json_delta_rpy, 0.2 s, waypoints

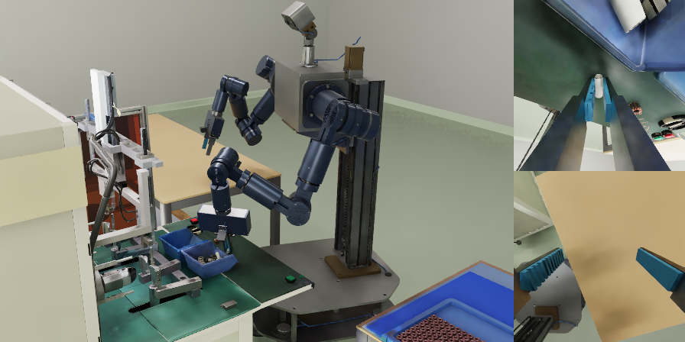R 379 -423 120, 30 2 -95, 0 -100 -2, 92. L 443 314 16, -14 -24 -96, 86 -51 0, 10. Base. Camera 793 2011 917, -24 -91 -34, -97 26 0

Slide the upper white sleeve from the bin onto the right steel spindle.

{"right": {"position": {"x": 0.1, "y": 0.0, "z": 0.1}}, "left": {"position": {"x": 0.7, "y": 1.9, "z": 11.4}, "rotation": {"roll": 0.2, "pitch": 0.2, "yaw": 0.1}, "grip": 0.05}}
